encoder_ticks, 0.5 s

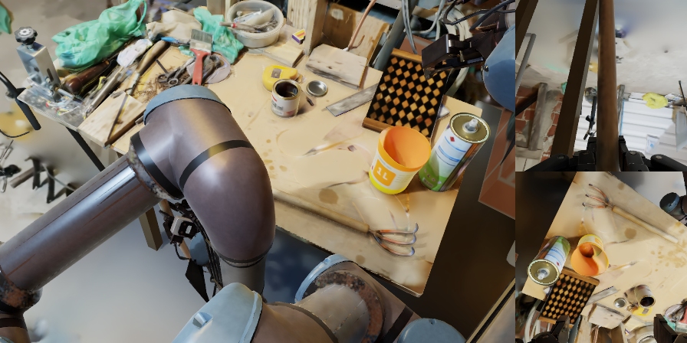R joints 44 -126 111 -93 -69 -42, 374 -364 407, 46 4 -89, 0 100 4, 87. L joints 26 -26 113 -128 -30 -150, 489 139 -198, 61 73 -32, -79 60 -13, 24. Camera -117 -13 861, 57 -8 -82, -5 -100 6
2550,616,3316,986,1260,1573,87,2346,1756,3332,593,1703,338,24

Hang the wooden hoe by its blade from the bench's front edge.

2550,616,3316,986,1260,1573,87,2346,1769,3323,595,1704,335,64
